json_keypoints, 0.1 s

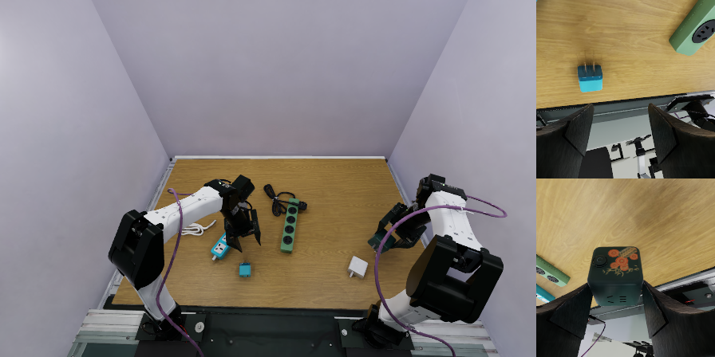R 249 -376 136, 17 13 -98, -71 -67 -22, 57. L 232 77 106, -5 -27 -96, 25 -94 25, 65. Camera -122 -21 828, 67 5 -74, 3 -100 -3
{"right": {"points": [228.5, -391.1, 252.8, 277.1, -349.8, 144.0, 221.8, -401.3, 127.3]}, "left": {"points": [237.3, 109.1, 221.2, 242.2, 37.2, 116.3, 221.3, 116.7, 95.2]}}

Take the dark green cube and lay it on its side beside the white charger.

{"right": {"points": [213.0, -409.1, 229.8, 239.1, -376.4, 112.8, 193.6, -421.6, 107.7]}, "left": {"points": [225.9, 104.8, 201.2, 215.3, 50.7, 86.6, 201.0, 133.5, 79.9]}}
